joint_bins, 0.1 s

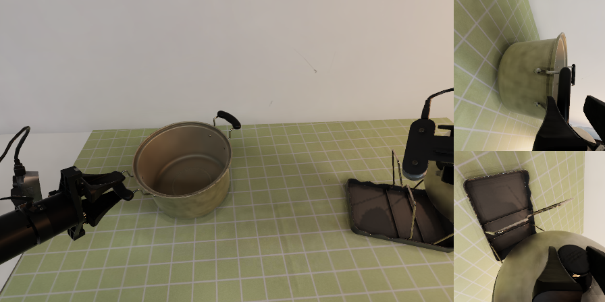R joints 15 73 -52 -35 53 -35, 308 -319 197, 48 -35 -81, 76 -30 58, 36. L joints 29 77 -24 -93 55 50, 307 261 156, 74 -51 -43, 29 -34 90, 37. Camera 93 41 489, 66 2 -75, -1 -100 -4

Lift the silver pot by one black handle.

127 131 131 128 124 128 0 126 129 128 125 127 129 93
